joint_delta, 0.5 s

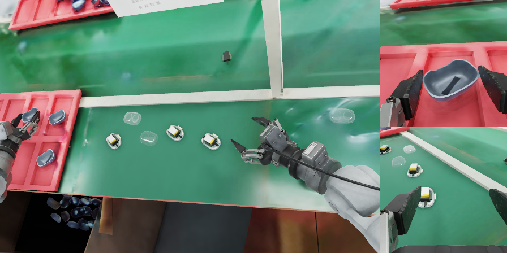R joints -38 18 -22 115 59 -2 -12, 472 -89 100, 57 74 -35, 79 -61 -1, 80. L joints 51 -3 19 -81 -91 -19 1, 548 645 55, 92 14 -37, 13 -99 -4, 63. Camera 145 -196 846, 39 29 -87, 12 -96 -27

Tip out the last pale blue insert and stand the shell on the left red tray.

R500500500500500500500499 L497478498520490506498481
